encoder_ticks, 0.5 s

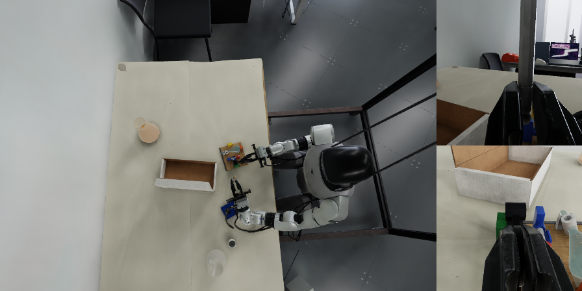R joints 13 -4 11 -22 -1 6 8, 281 -109 57, 97 19 -12, 20 -98 2, 6. L joints -47 18 -31 51 -55 -30 -64, 341 -12 126, 20 -93 30, -98 -21 1, 10. Camera 417 89 1143, -2 -25 -97, -100 10 0
2193,1998,2170,1797,2042,2118,2134,6,1516,2258,1700,2632,1422,1710,1322,10

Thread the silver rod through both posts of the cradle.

2187,1997,2165,1872,2044,2050,2136,0,1516,2258,1700,2632,1422,1710,1322,0
